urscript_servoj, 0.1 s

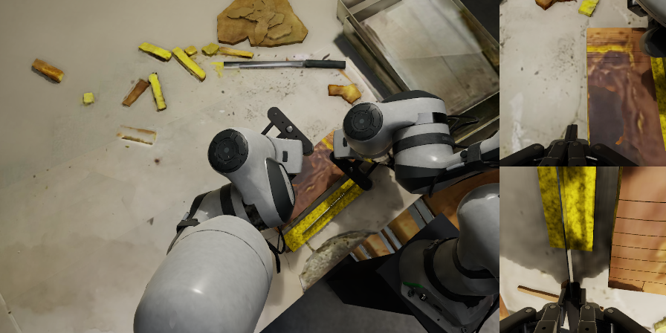R joints 81 -26 -95 -163 -76 125 -40, 272 -409 32, -16 -40 -90, 98 3 -19, 17. L joints -26 26 -22 -124 -27 165 68, 416 -180 86, 1 -42 -91, -100 -5 1, 0. Camera 233 58 943, 24 -19 -95, -61 -79 0
servoj([1.4095, -0.4568, -1.6660, -2.8412, -1.3222, 2.1872, -0.7047]) # right
rq_move(206) # right
servoj([-0.4569, 0.4486, -0.3780, -2.1659, -0.4713, 2.8712, 1.1791]) # left
rq_move(254) # left

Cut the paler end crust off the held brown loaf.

servoj([1.4175, -0.4422, -1.6671, -2.8297, -1.3229, 2.1838, -0.7026]) # right
rq_move(255) # right
rq_move(255) # left
